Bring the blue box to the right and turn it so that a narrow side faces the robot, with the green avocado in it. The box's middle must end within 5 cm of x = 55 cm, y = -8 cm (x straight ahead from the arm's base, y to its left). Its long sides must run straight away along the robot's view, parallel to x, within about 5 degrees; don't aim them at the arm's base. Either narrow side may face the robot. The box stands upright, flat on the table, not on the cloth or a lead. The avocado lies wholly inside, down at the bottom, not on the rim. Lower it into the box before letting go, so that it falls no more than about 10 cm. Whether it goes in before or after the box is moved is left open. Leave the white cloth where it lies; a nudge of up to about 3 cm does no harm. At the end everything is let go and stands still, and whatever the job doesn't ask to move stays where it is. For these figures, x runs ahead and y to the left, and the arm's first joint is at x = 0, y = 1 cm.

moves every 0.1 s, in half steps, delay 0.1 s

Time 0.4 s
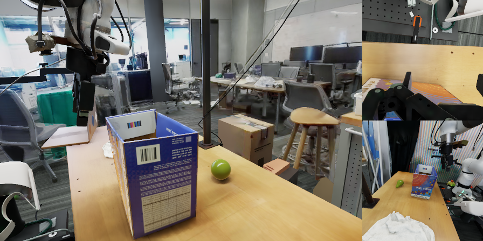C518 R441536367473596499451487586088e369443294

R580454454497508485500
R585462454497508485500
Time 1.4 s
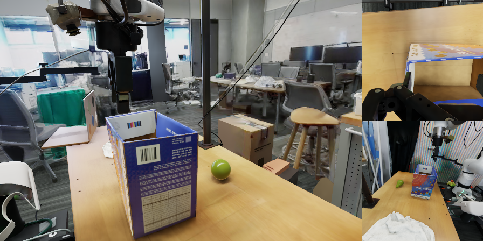C518 R473528354492600501462496592088e373442297

R567494481499502490500
R558494483498502492500
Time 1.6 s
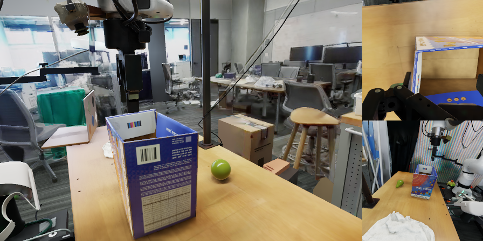C518 R476528353494600501463497593088e375442298

R553494485500500493500
R548494486500500493500
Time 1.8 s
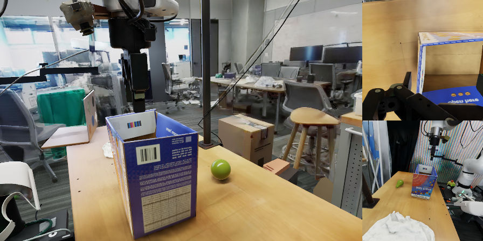C518 R480527352496600501464498593088e376441299

R543494486500500493500
R538494487499500495500
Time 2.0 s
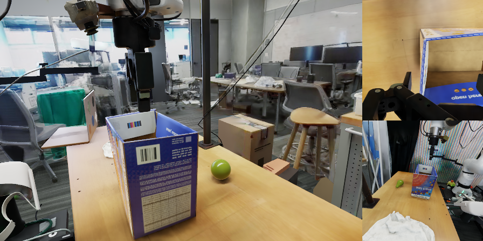C518 R482527352497600501465498594088e377441299

R536494486499498495500
R536496486499498495500
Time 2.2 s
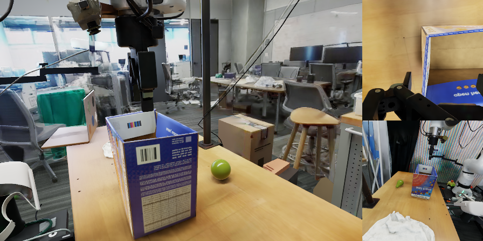C518 R483527351497600501465498594088e378441300

R533496487499498495500
R528498488
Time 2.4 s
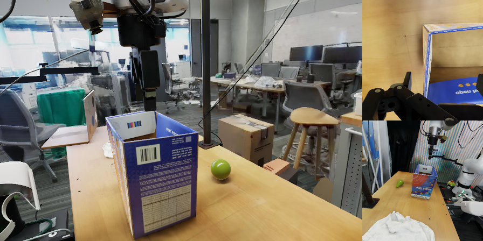C518 R485527351498600501466499594088e378441300

R522498490
R519496490
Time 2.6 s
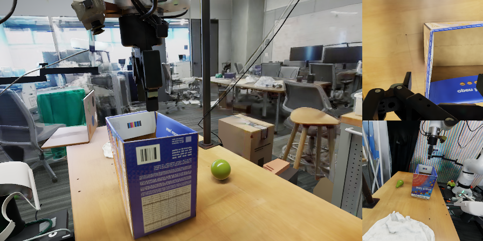C518 R485527350499600501466499594088e379441300

R518496492
R518496492
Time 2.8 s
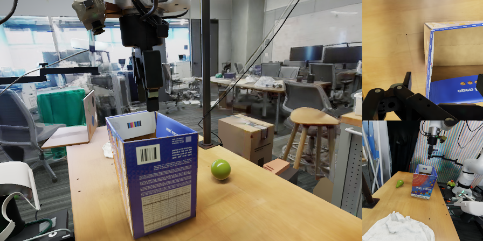C518 R486527350499600501466499594088e379441300

R516498493
R509500496
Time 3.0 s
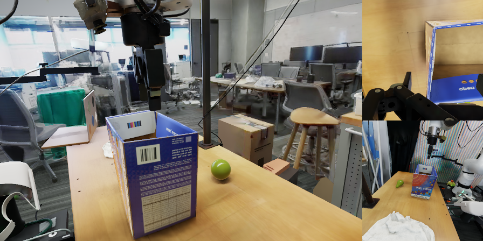C518 R487527350500600500465500594088e379441300

R504500498
hold
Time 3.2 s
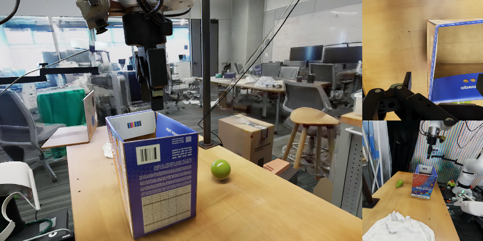C518 R488527349500600500465500594088e379441301

hold
hold
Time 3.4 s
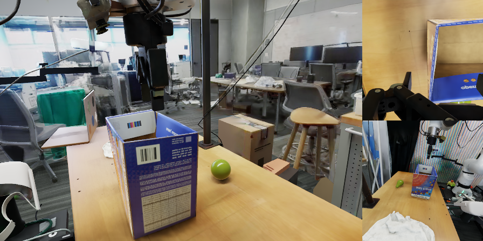C518 R488527349500600500464500593088e380441301

R505526499500502500500
R514554496500504500500
R517580494500506500500
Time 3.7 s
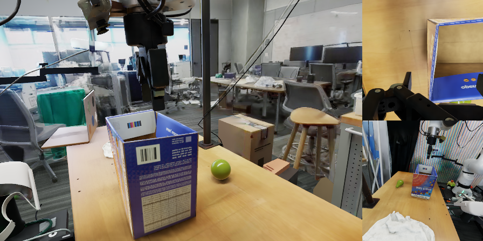C518 R489527349500600500465500594088e380441301

R516592493499508502500
R510586492499508502500
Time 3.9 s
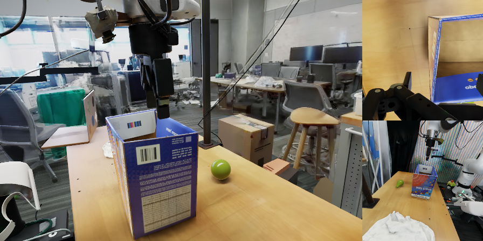C518 R491532349500600500465500594088e383441302

R506568494500506500500
R500554496500506500500
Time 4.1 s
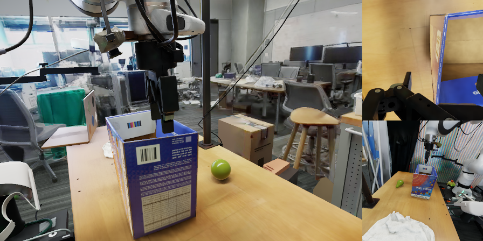C518 R492539349500600500466500594088e386440303

R495542497
R490536497
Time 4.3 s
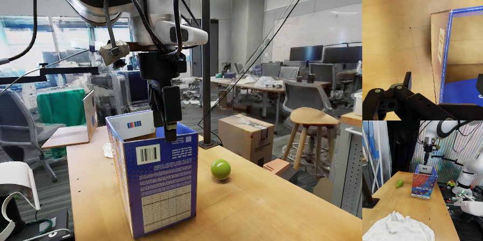C518 R493542349500600500467500594088e388440304

R490532497
R490528497
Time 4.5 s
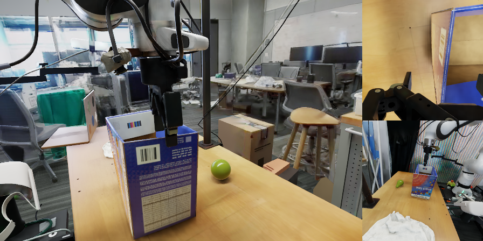C518 R493545349500600500467500594088e388440305

R489528498
R489526498
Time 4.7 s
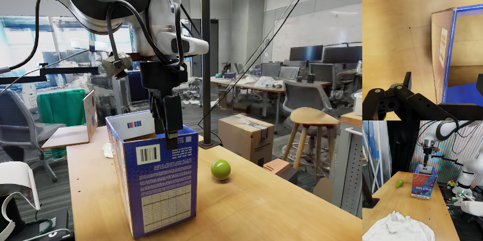C518 R493547349500600500467500594088e389440305

R489528498
R489522498
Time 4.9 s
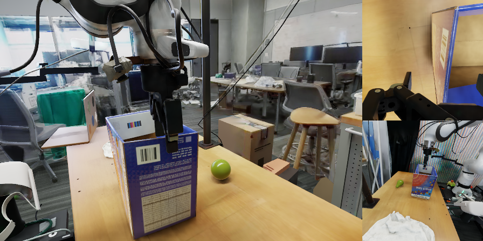C518 R493548349500600500467500594088e390440305

R489516498
R489510498
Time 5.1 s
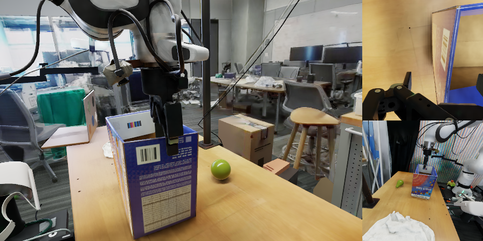C518 R493549349500600500467500594088e390440305

R489508498
R489506498
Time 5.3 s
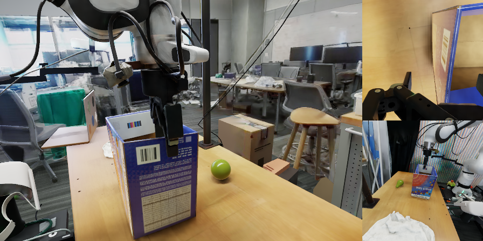C518 R493549348500600500467500594088e390440305

R489502498
R493498500
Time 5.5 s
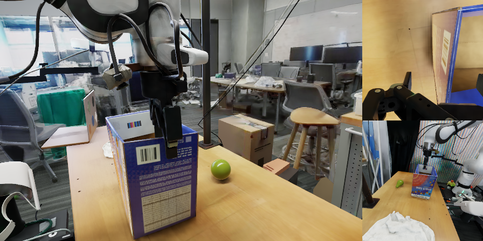C518 R493550348500600500467500595088e390440305

R495496501
R495494501
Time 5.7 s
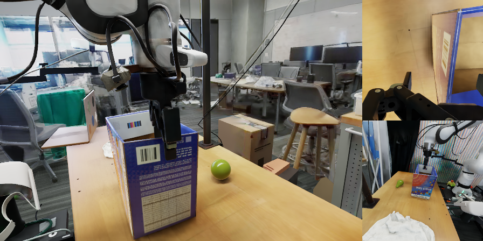C518 R493551348500600500468500595088e390440305

R495496501
R497496501
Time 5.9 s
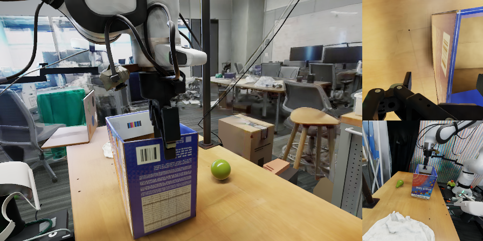C518 R492550348500600500469500595088e389440305

hold
hold
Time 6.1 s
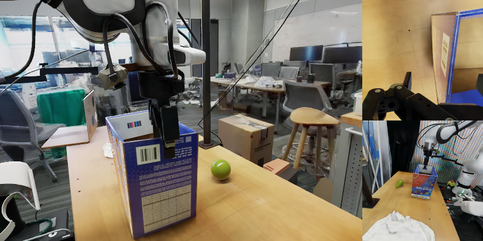C518 R492550348500600500469500595088e389440305

hold
hold
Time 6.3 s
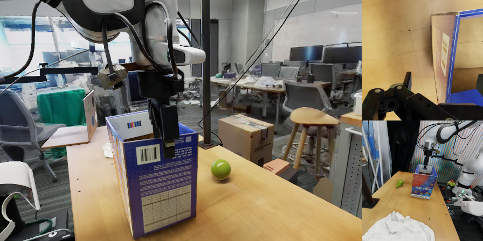C518 R492550348500600500469500595088e389440305

hold
R499502502500500500460
R499502502500500500460
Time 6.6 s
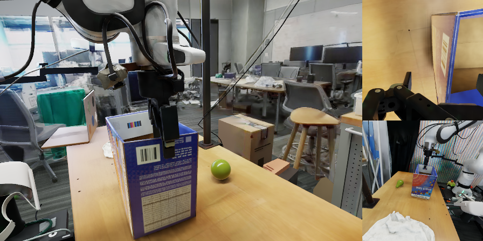C518 R492550348500600500469500595087e389440305

R499502502500500500460
R502502501500500500460
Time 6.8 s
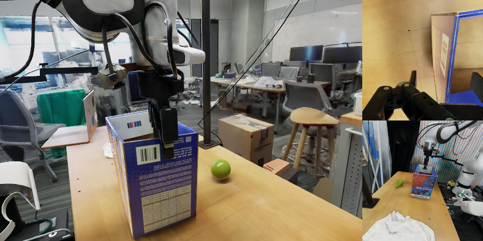C518 R492550348500600500469500595071e389440305

R502500501500500500460
R502500501500500500460
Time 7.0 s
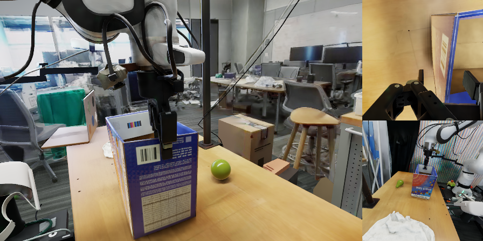C518 R492550348500600500468500595048e389440305

R502500501500500500460
R502500501500500500461
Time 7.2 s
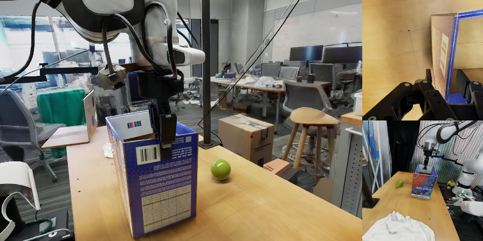C518 R492550348500600500468500595035e389440305

R502500501500500500470
R502500501500500500479
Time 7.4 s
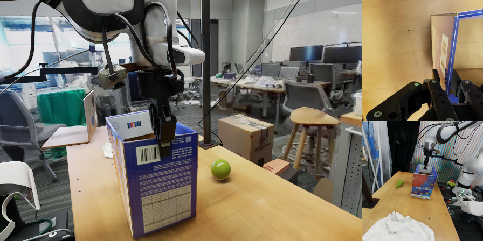C518 R492550348500600500468500595017e389440305

R502500501500500500488
hold
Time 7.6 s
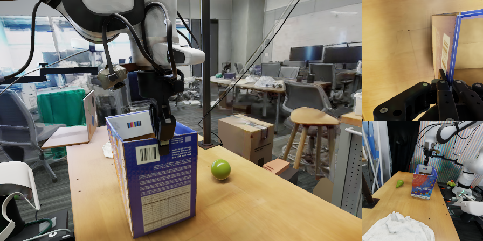C518 R492550348500600500468500595003e389440305

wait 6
R503464499
R503428499
R505402487500508500497
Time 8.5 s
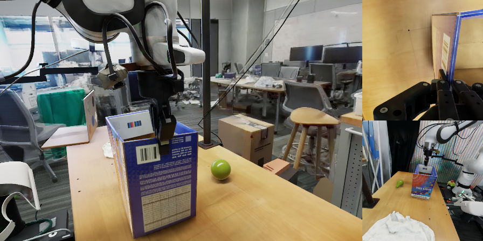C518 R492549348501600500468500595003e389440305

R503384471499514502497
R497396450499528502497
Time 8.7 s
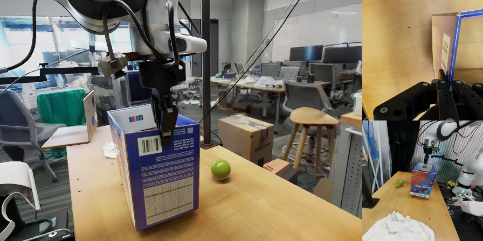C518 R493543349501600501470500595003e387440304

R494414431498540503497
R491440425498550503497
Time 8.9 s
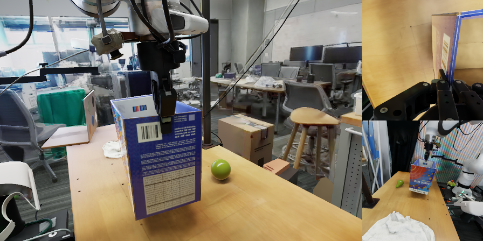C518 R494536346502600501477499597003e385440303

R486456425498552503497
R485468431498554503497
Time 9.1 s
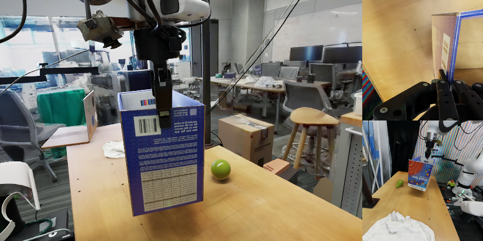C518 R494532342502600501489499599003e382441302

R483476434498554503497
R481482438498554503497
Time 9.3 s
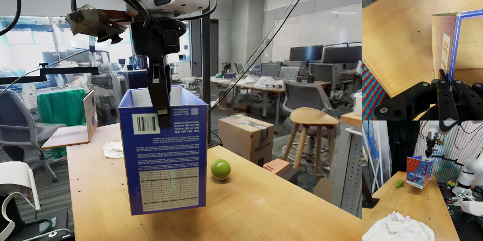C518 R494530336502600501507499600003e380441301

R477486440498554503497
R477490445498554503497
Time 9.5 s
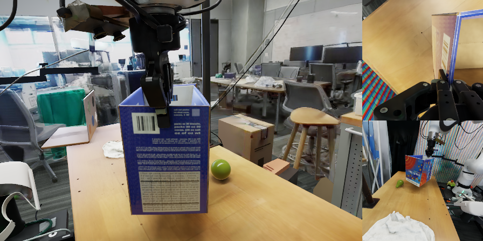C518 R495530334502600501517498599003e380441301

R475492448498556503497
R475492455498556503497
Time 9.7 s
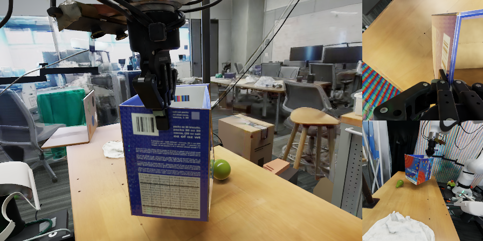C518 R494530331502600501531498595003e379441301

R475492460498556503497
R476492465498554503497
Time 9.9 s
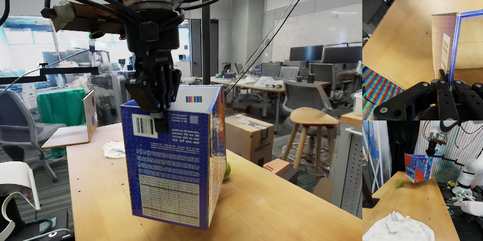C518 R494530327502600501547498588003e378441301

R479492469498554503497
R480496475498554503497
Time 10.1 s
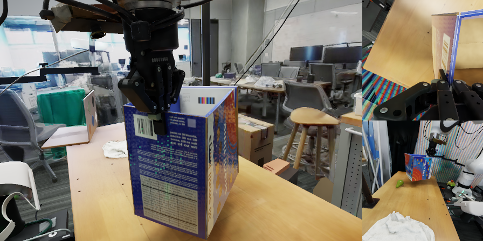C518 R494530326502600501556499583003e377441302

R483498478500556504497
R487502483500556504497
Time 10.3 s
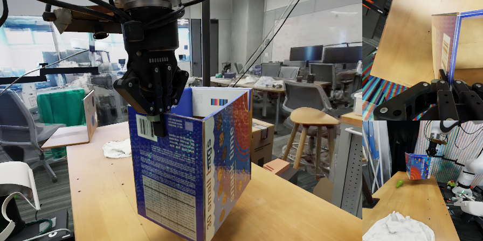C518 R494530324502600500567499574003e377441302

R489506487501556503497
R496514491501556503497
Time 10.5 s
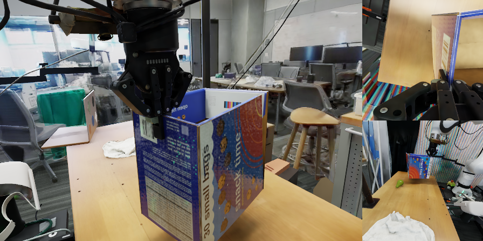C518 R494531323501600499579500561003e377441303

R503522495502556504497
R510540499502552501497
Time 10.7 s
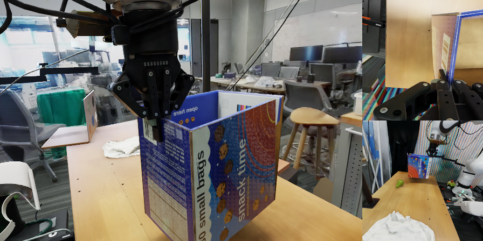C518 R494531322501600499585500553003e377441304

R519556499502548501497
R514546499502534501497
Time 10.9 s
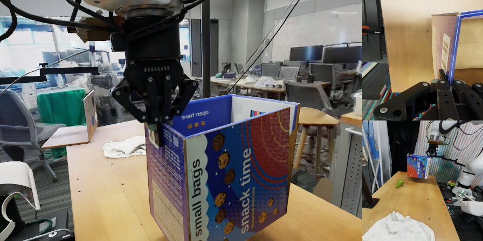C518 R495535322501600499592500538003e379441305

R510548499502520501497
R505542499503510499497
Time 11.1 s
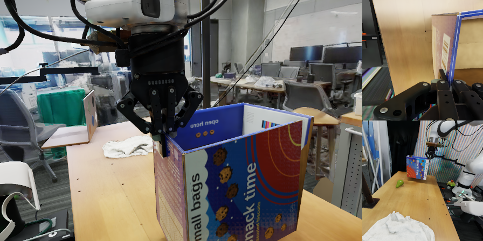C518 R495538322500600498594501533003e381441305

R503540499503504499497
R501536498
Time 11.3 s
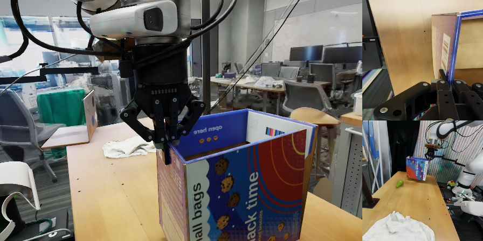C518 R496541322500600498595501531003e382441305

R499530497
R501524498
